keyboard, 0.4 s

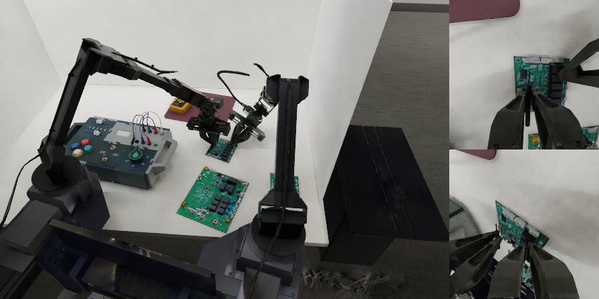R 26 795 795, -61 74 -27, 79 58 -21, 0. L -41 786 789, 18 98 9, 91 -14 -39, 7. Camera 819, 0 72 69, 100 0 0

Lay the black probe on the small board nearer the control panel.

L> d1 f10 s1 x7
